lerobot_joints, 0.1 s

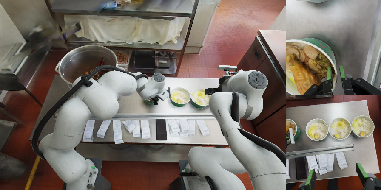R joints -2 -64 -7 -162 -5 125 -6, 343 -403 395, 46 -1 -89, 3 -100 3, 87. L joints -41 34 -2 -107 16 146 27, 498 -89 65, 17 3 -99, -97 -16 -17, 20. Camera -189 -2 1129, 57 -1 -82, 2 -100 2
{"right_j1.pos": -2.3, "right_j2.pos": -64.0, "right_j3.pos": -7.5, "right_j4.pos": -161.6, "right_j5.pos": -4.7, "right_j6.pos": 125.3, "right_j7.pos": -6.0, "right_grip.pos": 100, "left_j1.pos": -41.2, "left_j2.pos": 33.6, "left_j3.pos": -2.0, "left_j4.pos": -107.3, "left_j5.pos": 15.7, "left_j6.pos": 146.0, "left_j7.pos": 26.8, "left_grip.pos": 22}

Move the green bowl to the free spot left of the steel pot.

{"right_j1.pos": -2.3, "right_j2.pos": -64.0, "right_j3.pos": -7.5, "right_j4.pos": -161.6, "right_j5.pos": -4.7, "right_j6.pos": 125.3, "right_j7.pos": -6.0, "right_grip.pos": 100, "left_j1.pos": -41.1, "left_j2.pos": 34.5, "left_j3.pos": -2.0, "left_j4.pos": -107.0, "left_j5.pos": 15.8, "left_j6.pos": 146.8, "left_j7.pos": 26.9, "left_grip.pos": 23}
